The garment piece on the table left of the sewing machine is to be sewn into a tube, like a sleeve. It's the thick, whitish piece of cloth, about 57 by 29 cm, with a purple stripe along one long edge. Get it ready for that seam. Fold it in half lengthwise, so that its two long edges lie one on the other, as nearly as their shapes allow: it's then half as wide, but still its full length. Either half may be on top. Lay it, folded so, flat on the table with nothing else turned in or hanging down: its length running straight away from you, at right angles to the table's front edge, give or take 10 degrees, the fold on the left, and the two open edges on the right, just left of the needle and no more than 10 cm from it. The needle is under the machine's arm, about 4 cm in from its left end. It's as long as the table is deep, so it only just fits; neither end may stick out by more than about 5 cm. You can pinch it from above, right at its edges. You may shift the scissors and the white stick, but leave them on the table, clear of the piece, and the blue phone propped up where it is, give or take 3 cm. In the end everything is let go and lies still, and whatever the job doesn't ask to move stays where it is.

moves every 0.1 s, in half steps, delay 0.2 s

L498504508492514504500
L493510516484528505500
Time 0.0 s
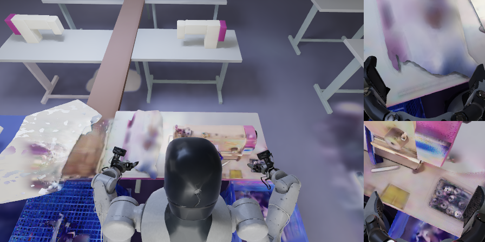C556 R616782367470554579592493539121e601766253 L423777367521558579595506470121e429765246

L487508523481534509492
L487508523481534511492
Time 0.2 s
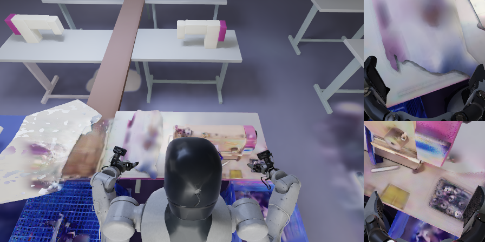C556 R616782367470554579592493539121e601766253 L423778367524560576594506467121e427765247

L489508521483534513490e387446556
L489510521483536513494e387430554
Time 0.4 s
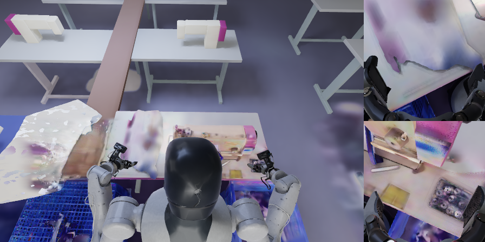C556 R616782367470554579592493539121e601766253 L422779369532567567588505452117e414762255

L487514519483536515492
L485512521485534515495
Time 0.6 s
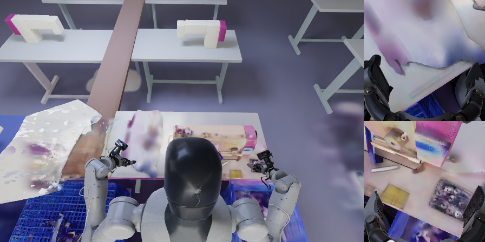C556 R616782367470554579592493539121e601766253 L422779371536571561583505444112e407759259

L487510521485536515493e426420566
L487510521487536515495e430412568
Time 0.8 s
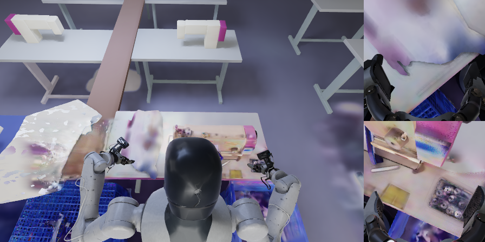C556 R616782367470554579592493539121e601766253 L421781373541577549572506431107e395751267

L481512519487536517493
L485512519489534515495
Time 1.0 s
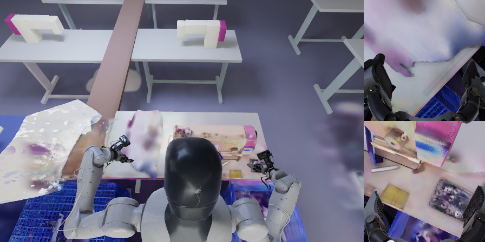C556 R616782367470554579592493539121e601766253 L420782375543581540562505422103e389744274

L487508523491534518492
L489508525493536516495e458362578
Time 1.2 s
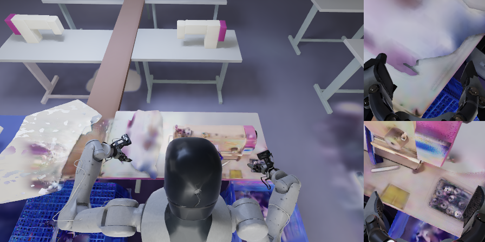C556 R616782367470554579592493539121e601766253 L419784377543585530551505414099e385738280

L485506525493536518493e455314580
L463512514495536524495e475282589
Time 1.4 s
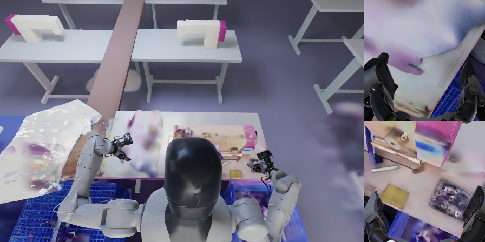C556 R616782367470554579592493539121e601766253 L419785378542587524543505410096e384736286

L448514505493528520500e493288586
L424514506493534524494e520272601
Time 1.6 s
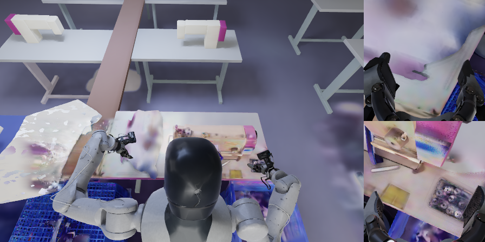C556 R616782367470554579592493539121e601766253 L424785382543588519532505405091e382724294

L399516506492540530495e549260619
L379512511494548536493e567276622
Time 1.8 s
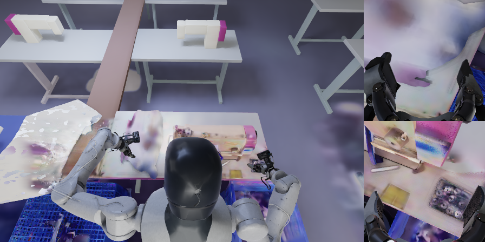C556 R616782367470554579592493539121e601766253 L428786383543589515524505403088e381718300

L357506516496554542495e581292623
L339490513498544542493e577310598
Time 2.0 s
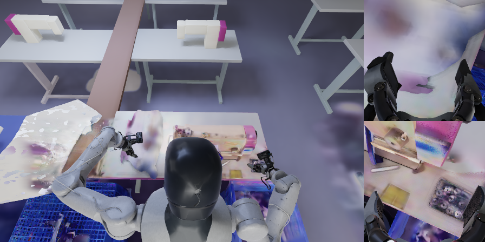C556 R616782367470554579592493539121e601766253 L433789384544589511516504401084e383711306

L329474512500532540495e568332572
L337462511500520536500e557358547
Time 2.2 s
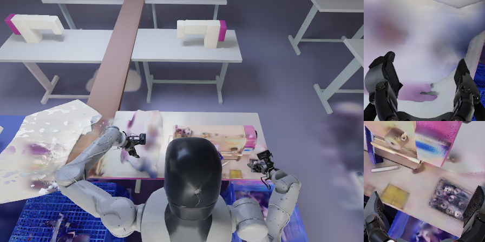C556 R616782367470554579592493539121e601766253 L435793384544590506506504400080e386704313

L361462518502526534500e556398543
L402476525504534530500e554442543
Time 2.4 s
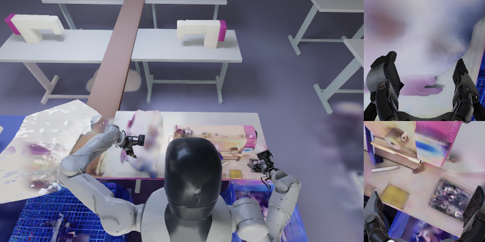C556 R616782367470554579592493539121e601766253 L428793384539592502497504400077e390695318

L456496526503536520495
L485512519501538514495
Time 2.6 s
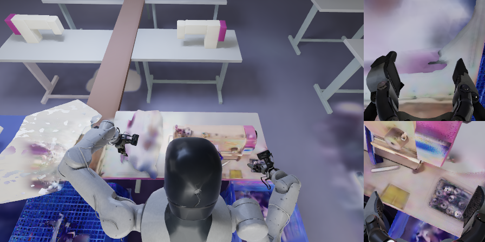C556 R616782367470554579592493539121e601766253 L415790386528596500486504401077e395687322

L485514521503538512493
L487514519503538512495e544498535
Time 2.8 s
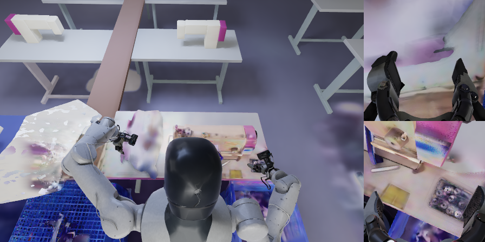C556 R616782367470554579592493539121e601766253 L412790388522597498473504404074e400685326

L487514519503538510493e544498533
L483512517503538512495
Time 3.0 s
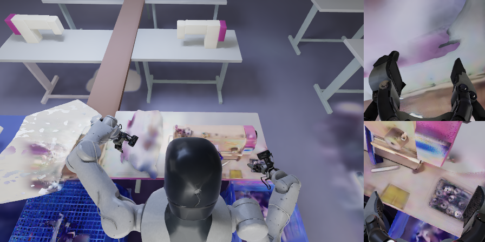C556 R616782367470554579592493539121e601766253 L411792390518598497460504409070e403686329

L481514519503538510492
L487514519504538508495
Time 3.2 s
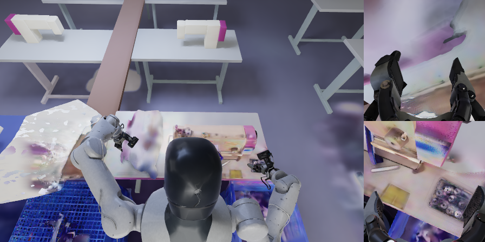C556 R616782367470554579592493539121e601766253 L410793392514599496447504415067e407686332

L487516521506538508493
L487516521506538508495
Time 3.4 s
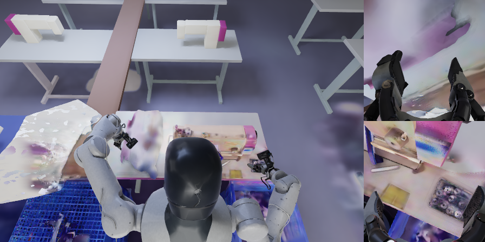C556 R616782367470554579592493539121e601766253 L408794393511599496438504421063e409686334

L487518519506538508493
L487518521506538506495
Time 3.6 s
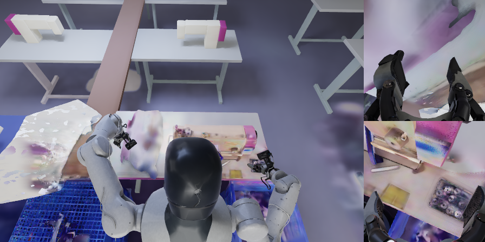C556 R616782367470554579592493539121e601766253 L406796396507600497426504433058e412688336

L487520521506538504493
L485522521506538504495
